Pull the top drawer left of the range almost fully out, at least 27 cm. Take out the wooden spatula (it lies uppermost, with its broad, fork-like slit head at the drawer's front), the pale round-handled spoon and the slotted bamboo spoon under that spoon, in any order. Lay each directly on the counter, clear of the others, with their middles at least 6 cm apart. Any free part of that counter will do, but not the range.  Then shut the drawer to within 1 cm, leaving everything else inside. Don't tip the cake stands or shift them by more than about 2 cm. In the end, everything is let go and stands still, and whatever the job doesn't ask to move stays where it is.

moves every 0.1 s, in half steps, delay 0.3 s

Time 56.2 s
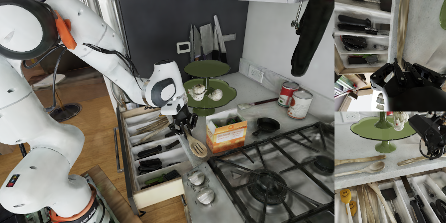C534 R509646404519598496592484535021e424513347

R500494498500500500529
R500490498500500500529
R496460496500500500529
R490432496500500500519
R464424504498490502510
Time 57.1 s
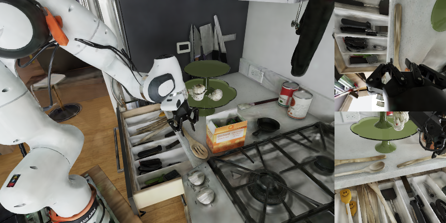C534 R508641406519598498592483535050e418512347

R397492515496462508500
R398496513496462508500
R398496513496462510500
R399496515498464510500
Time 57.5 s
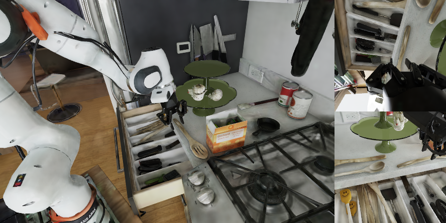C534 R496636412518598499585485550050e407512347

R398498513498464510500
R398500513498464508500
R398502511496462506500
R398504509496460502500
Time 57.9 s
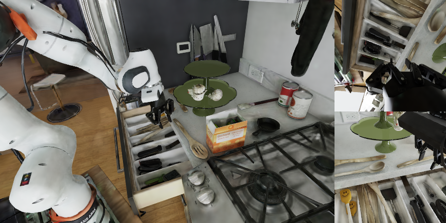C534 R483637417515599500576488564050e401512344

R398506507494460498500
R398508505494458494500
R400510505494458490500e434514467
R402512505496458490500
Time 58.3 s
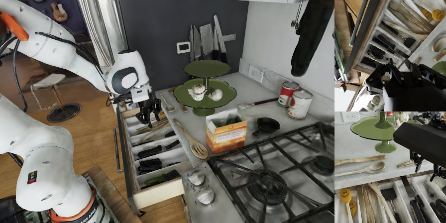C534 R469638422514599501563490577050e397513342

R406512504495458488500
R410514504496460490500
R412516506496460490500
R414516506498460490500
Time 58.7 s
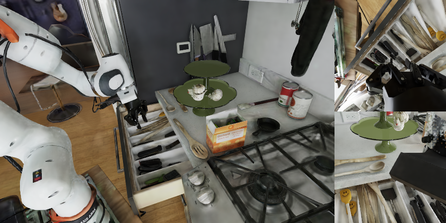C534 R454641425517598500547492588050e392513339

R414518506495460488500
R416518506495458488500
R418516506495458488500
R420516508495460488500
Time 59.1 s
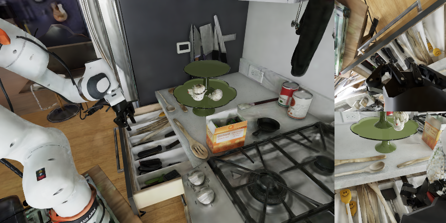C534 R440644428522598501530492595050e387515337

R420518508495460488500
R418518510495462488500
R416520512495462488500
R413520514495464488500
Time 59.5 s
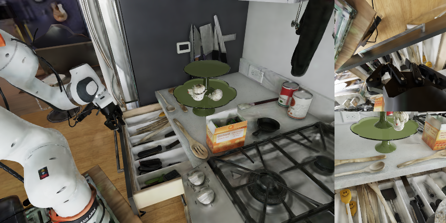C534 R427647430526596504510494599050e385515335

R411520518496464490500
R419532520494464492500
R427542521494464492500
R447562518494476502500
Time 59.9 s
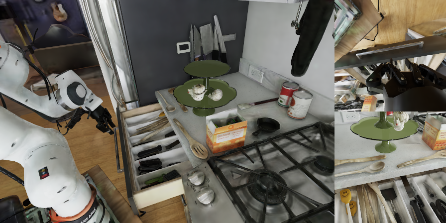C534 R414650432532594507489496599050e382517336

R463576514494488510500
R482586511493496516500
R492588508493500518500
R507576512495500516500
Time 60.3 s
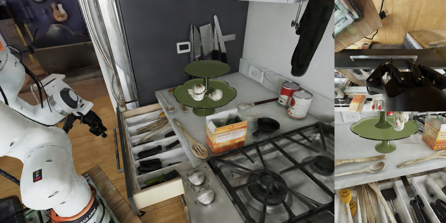C534 R402658434535593510472500596050e380518341

R517564511497500514500
R531542515496498510500
R543524516496498504500
R553512518
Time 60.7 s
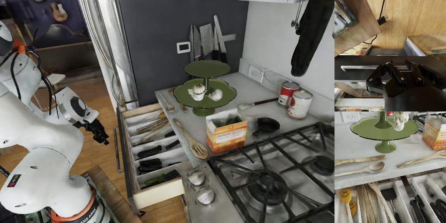C534 R401671434528596508472500596050e382520355

R557506519
R569506523
R581506524
R599504529
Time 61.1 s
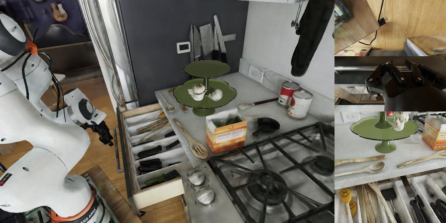C534 R407674436525597507473500596050e385521362

R616502533
R624502536
R626502536
R624502536
